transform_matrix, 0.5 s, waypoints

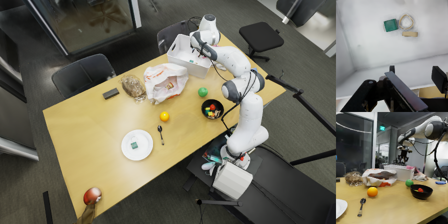R 638 -395 216, 16 -7 -99, -99 -3 -16, 58. Camera 175 538 1194, 28 -35 -89, -78 -63 0
matrix: 0.018 -0.988 0.157 0.638 -0.997 -0.028 -0.066 -0.395 0.070 -0.155 -0.985 0.216; gripper: 0.058

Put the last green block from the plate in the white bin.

matrix: -0.128 -0.989 0.074 0.605 -0.991 0.124 -0.057 -0.166 0.047 -0.080 -0.996 0.193
